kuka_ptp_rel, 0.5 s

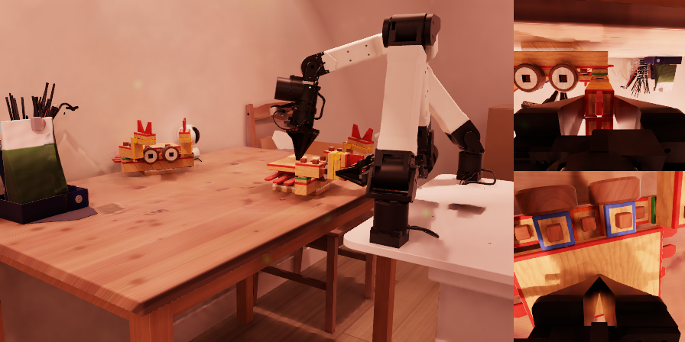R joints 35 129 112 -65 -11 37, 371 -5 92, -1 26 -97, 3 97 26, 0. L joints -82 107 36 -9 -81 -80, 203 74 82, 98 10 -17, -10 99 0, 31. Camera -296 1139 334, 56 -80 -21, -82 -58 0

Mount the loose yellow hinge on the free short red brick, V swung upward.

R: PTP_REL {A1 -0.01, A2 0.03, A3 -0.03, A4 0.05, A5 -0.02, A6 -0.19}
L: PTP_REL {A1 0.83, A2 -1.01, A3 -1.17, A4 4.67, A5 0.73, A6 4.07}
L: GRIP(18.7)
